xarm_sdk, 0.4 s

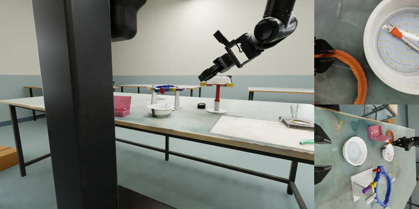R 270 -293 205, 14 81 -57, 99 -17 0, 39. L 279 434 25, 0 0 -100, -93 -36 0, 7. Camera -479 -451 212, 87 47 -18, 47 -88 0
right.set_servo_cartesian([270.4, -293.4, 204.6, -179.7, -54.9, 79.9])
right.set_gripper_position(311)
left.set_servo_cartesian([278.7, 434.2, 25.4, -179.9, -0.1, -69.1])
left.set_gripper_position(57)

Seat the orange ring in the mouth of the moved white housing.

right.set_servo_cartesian([270.3, -293.2, 204.7, -179.5, -54.9, 79.7])
right.set_gripper_position(316)
left.set_servo_cartesian([279.6, 433.3, 98.6, -179.9, -0.3, -69.1])
left.set_gripper_position(0)
